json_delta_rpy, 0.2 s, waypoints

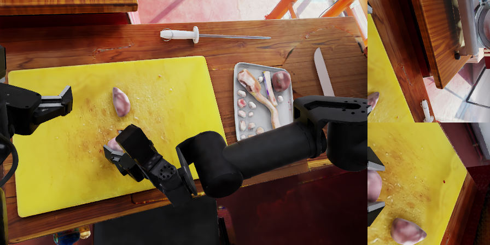R 268 187 52, 53 53 -66, 71 -70 0, 43. L 356 323 218, 78 -23 -58, -27 -96 2, 107. Camera 142 185 705, 26 -25 -93, -6 -97 24

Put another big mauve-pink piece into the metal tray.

{"right": {"position": {"x": 2.7, "y": -6.5, "z": 33.7}, "rotation": {"roll": 0.1, "pitch": 0.1, "yaw": 0.0}, "grip": 0.34}}
